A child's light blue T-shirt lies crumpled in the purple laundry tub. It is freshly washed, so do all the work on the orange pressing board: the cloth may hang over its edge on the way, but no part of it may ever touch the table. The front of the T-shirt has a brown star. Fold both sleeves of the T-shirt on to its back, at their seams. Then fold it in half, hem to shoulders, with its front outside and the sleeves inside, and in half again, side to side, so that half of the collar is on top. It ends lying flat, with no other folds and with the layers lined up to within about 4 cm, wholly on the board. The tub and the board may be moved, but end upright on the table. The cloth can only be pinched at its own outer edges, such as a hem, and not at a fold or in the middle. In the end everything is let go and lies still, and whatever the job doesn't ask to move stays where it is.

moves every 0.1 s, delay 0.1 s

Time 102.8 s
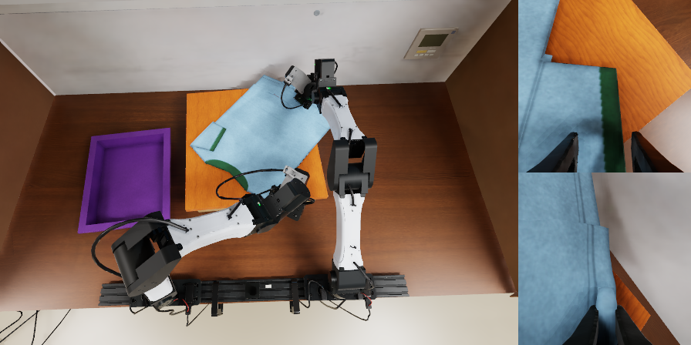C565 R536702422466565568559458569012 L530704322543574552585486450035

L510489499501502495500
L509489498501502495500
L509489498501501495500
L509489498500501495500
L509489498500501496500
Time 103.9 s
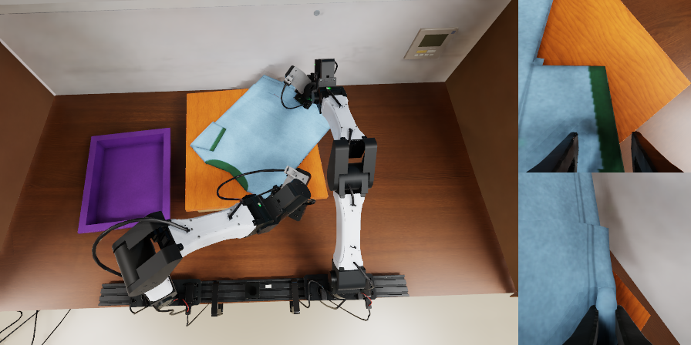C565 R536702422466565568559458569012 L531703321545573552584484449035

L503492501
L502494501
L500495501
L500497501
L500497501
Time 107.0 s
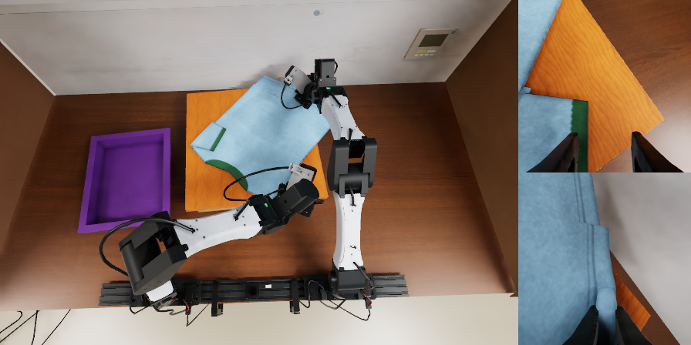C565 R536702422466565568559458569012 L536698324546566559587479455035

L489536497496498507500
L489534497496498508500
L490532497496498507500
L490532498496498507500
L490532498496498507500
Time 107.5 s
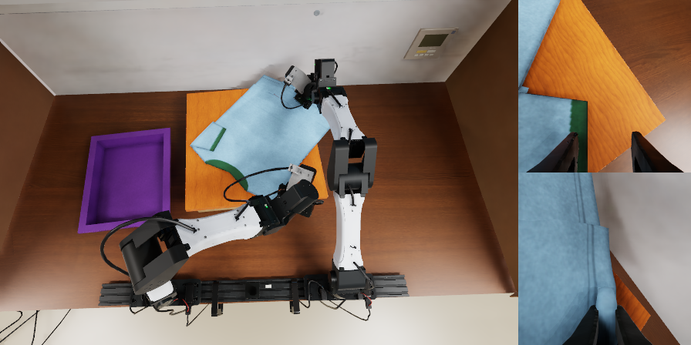C565 R536702422466565568559458569012 L536700324546566559587479455035

L491527498497498506500
L500500500500500500500
hold
hold
hold
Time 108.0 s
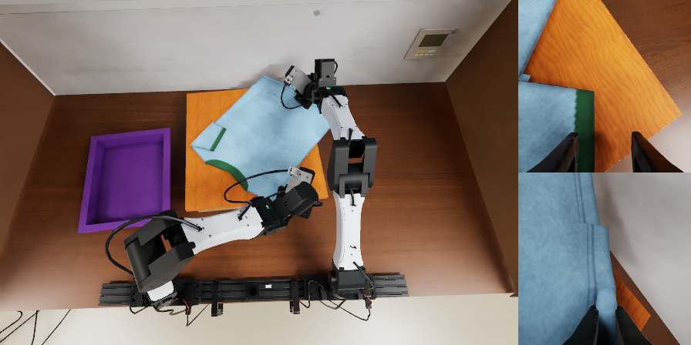C565 R536702422466565568559458569012 L535703324544568559588481456035

L500500500500500500465
L500500500500500500465
L500500500500500500488
L500500500500500500489
L500500500500500500489
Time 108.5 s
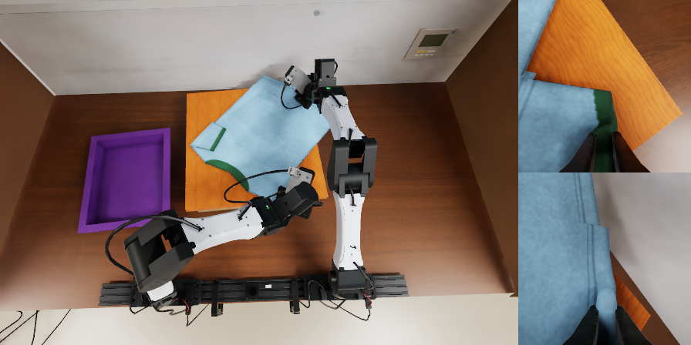C565 R536702422466565568559458569012 L535703324544568559588481456011

L500500500500500500489
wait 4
L500496500497500497490
L499493500493500494490
L499486502488501489490
L498478502484502485490
L497472504482502482490
L499468503481502479490
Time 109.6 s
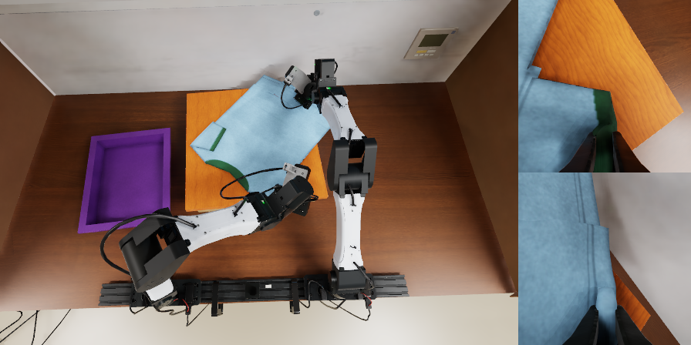C565 R536702422466565568559458569012 L533703325548572549587469461011

L501463503482503477490
L501458503482503475490
L500454505484504474490
L498452505485504473490
L496453506485505473490
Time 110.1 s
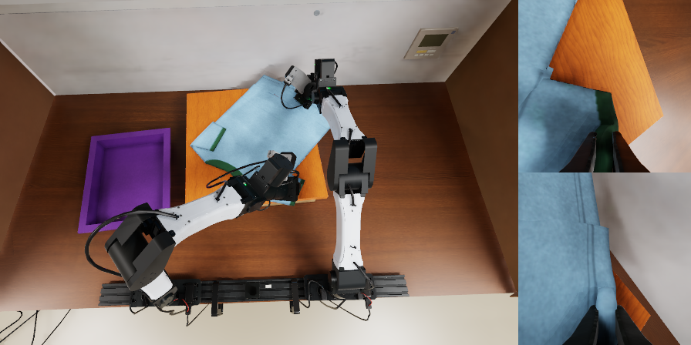C565 R536702422466565568559458569012 L529698327564570532577442473011

L493455507486506473490
L489462507486508474490
L486467507486510475490
L481476507489512478490
L481483507492513482490
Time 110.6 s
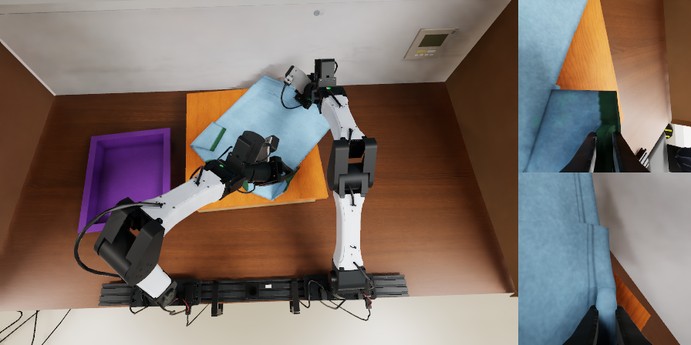C565 R536702422466565568559458569012 L523690335582554518557419485011

L483492505495512486490
L487495504497512489490
L491495503501511491490
L493495503504510493490
L495494504505508494490
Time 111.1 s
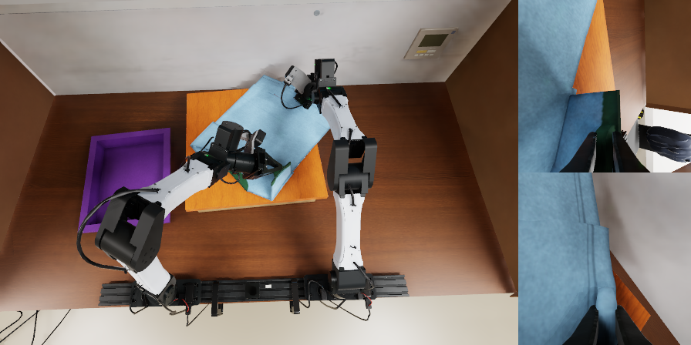C565 R536702422466565568559458569012 L517692338588547507548413488011

L496493505505507495490
L495493506505506495490
L495492507506506495490
L496491508506505495490
L497490507506505496490
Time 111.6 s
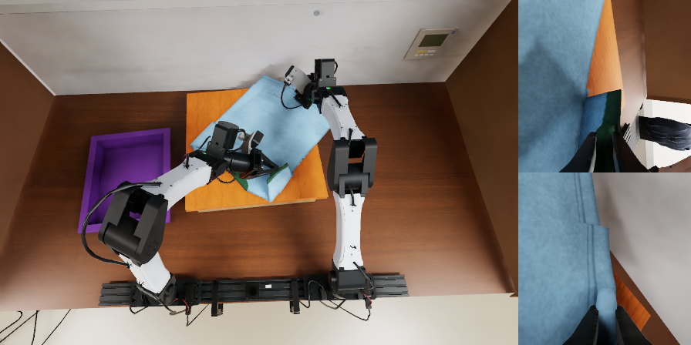C565 R536702422466565568559458569012 L515695338589545503545412486011

L499488506505504496490
L500485507506504496490
L501484507505503496490
L500484507505502496490
L500485507505502496490
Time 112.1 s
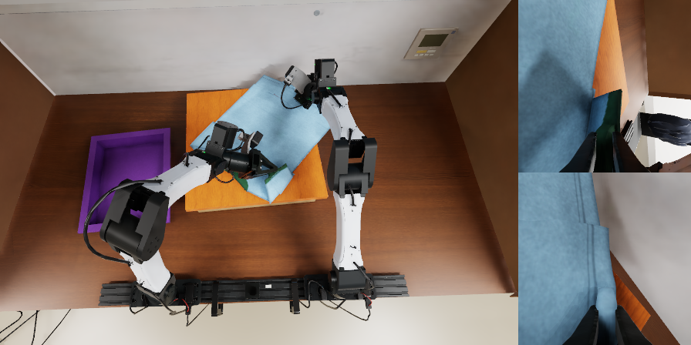C565 R536702422466565568559458569012 L514696338589546502545412484011

L500485507505502496490
L501487506504502496490
L501491503503502497490
L501496501
hold
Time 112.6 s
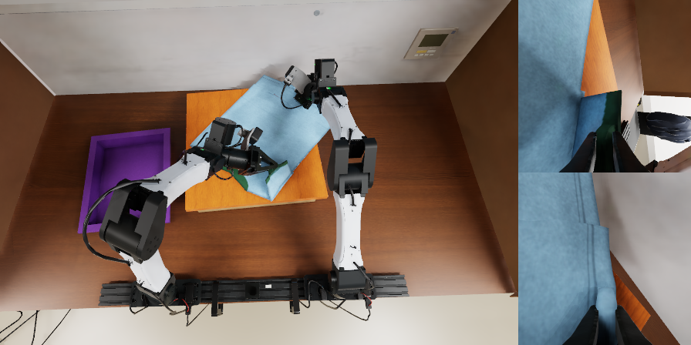C565 R536702422466565568559458569012 L514693340591542501542411480011

hold
hold
hold
hold
L497501502498499499490
L496502503497499497490
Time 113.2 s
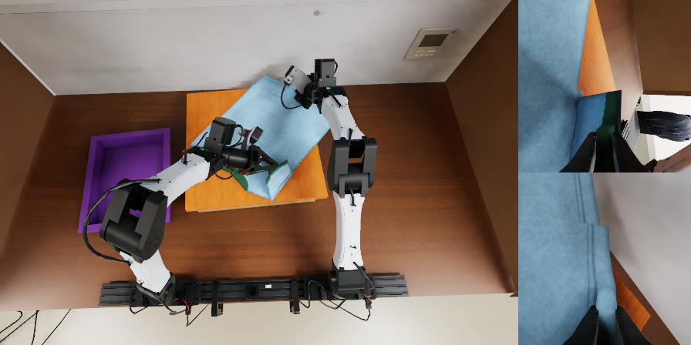C565 R536702422466565568559458569012 L515692340591541501541411480011

L494504504495498496490
L493506502492499496490
L493508499490499496490
L495508498491499497490
L497507495493500498490
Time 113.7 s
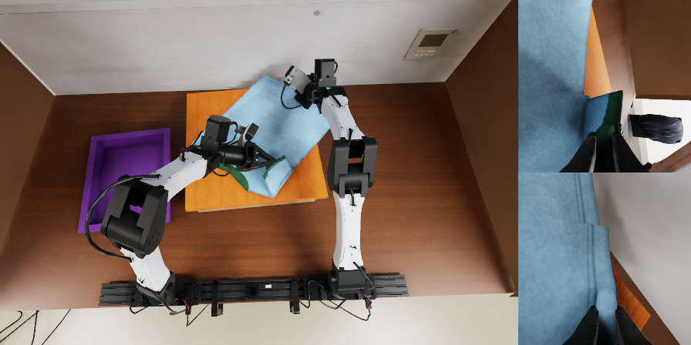C565 R536702422466565568559458569012 L512692344593536502536408482011

L498508493493500499490
L498508493494500500490
L498509493494499501490
L498509494495499501490
L498509493495499501490
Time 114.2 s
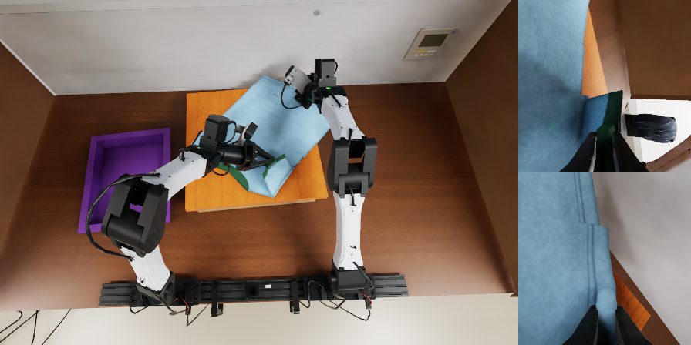C565 R536702422466565568559458569012 L512692344594535501534407484011

L498508494496500501490
L499505496
L500502498
L500502498
L500502498
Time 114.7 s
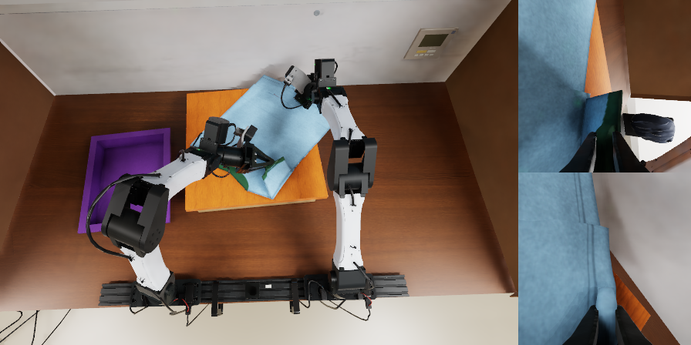C565 R536702422466565568559458569012 L512693343594535501535407486011

hold
hold
hold
hold
L495499500500500500525
L489498499500500500525
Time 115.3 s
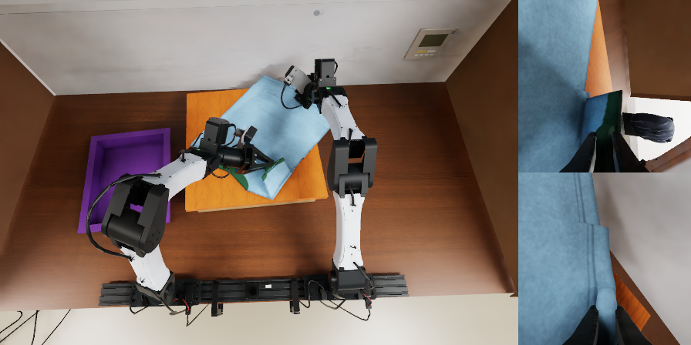C565 R536702422466565568559458569012 L512694342593535500535407488014

L483492500501500500518
L479485501503500499500
R496493496503499498490 L485466502508499500500
R493486492505498496490 L491448503512498501500
R493484490506498495490 L497442505515498501500
